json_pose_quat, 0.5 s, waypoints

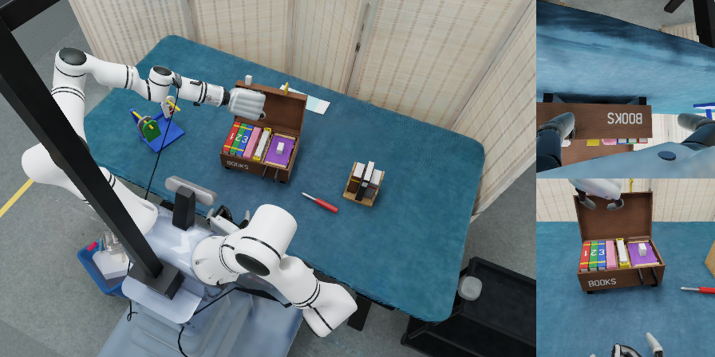R 216 -8 63, 81 30 -50, -35 94 0, 98, tips -5 68 144, -12 154 151, -15 87 76, -34 78 72, -51 80 66. L 503 54 220, 50 14 -85, 11 -99 -10, 31, tips 2 91 124, 21 121 149, 21 87 84, 37 78 73, 54 80 67. Camera -237 -341 1155, 48 22 -85, 42 -91 1
{"right": {"position": [0.216, -0.008, 0.063], "rotation": [0.490, -0.155, 0.853, 0.089], "gripper": 0.098, "thumb": [-0.005, 0.068, 0.144], "index": [-0.012, 0.154, 0.151], "middle": [-0.015, 0.087, 0.076], "ring": [-0.034, 0.078, 0.072], "little": [-0.051, 0.080, 0.066]}, "left": {"position": [0.503, 0.054, 0.220], "rotation": [0.061, -0.962, -0.038, -0.263], "gripper": 0.031, "thumb": [0.002, 0.091, 0.124], "index": [0.021, 0.121, 0.149], "middle": [0.021, 0.087, 0.084], "ring": [0.037, 0.078, 0.073], "little": [0.054, 0.080, 0.067]}}

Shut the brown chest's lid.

{"right": {"gripper": 0.104, "thumb": [-0.005, 0.069, 0.144], "index": [-0.012, 0.154, 0.152], "ring": [-0.034, 0.079, 0.072]}, "left": {"position": [0.575, 0.104, 0.274], "rotation": [0.027, -0.952, -0.066, -0.299], "gripper": 0.042, "thumb": [0.003, 0.091, 0.125], "index": [0.021, 0.122, 0.150]}}
